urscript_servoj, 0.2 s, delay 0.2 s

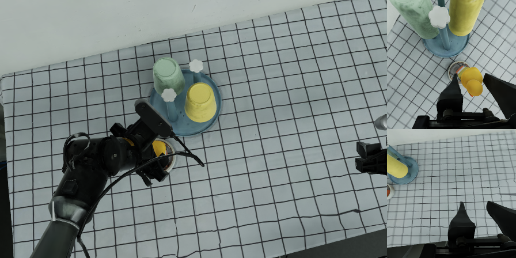R joints -7 58 -39 0 44 -2, 249 -329 187, 49 -8 -87, -13 -99 2, 48. L joints -23 109 -79 -17 48 46, 376 77 111, 16 -31 -94, -87 -49 1, 58. Camera 202 20 778, 28 -5 -96, -27 -96 -3
servoj([-0.1302, 1.0148, -0.6811, 0.0069, 0.7597, -0.0286]) # right
rq_move(133) # right
servoj([-0.3975, 1.8969, -1.3794, -0.3052, 0.8303, 0.7965]) # left
rq_move(107) # left

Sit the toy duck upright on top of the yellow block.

rq_move(130) # right
servoj([-0.3807, 1.7186, -1.4258, -0.2616, 0.9937, 0.7374]) # left
rq_move(106) # left
